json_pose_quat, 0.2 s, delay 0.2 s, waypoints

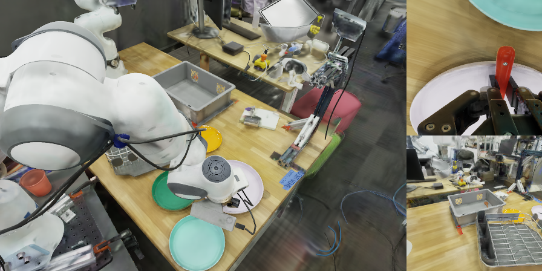R 526 -210 30, 24 14 -96, -46 89 1, 15. Camera 200 -510 822, 44 55 -71, 78 -62 0
{"arm": {"position": [0.526, -0.210, 0.030], "rotation": [0.135, -0.236, 0.962, 0.038], "gripper": 0.015}}

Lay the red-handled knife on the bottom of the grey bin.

{"arm": {"position": [0.530, -0.188, 0.070], "rotation": [0.135, -0.235, 0.962, 0.040], "gripper": 0.000}}
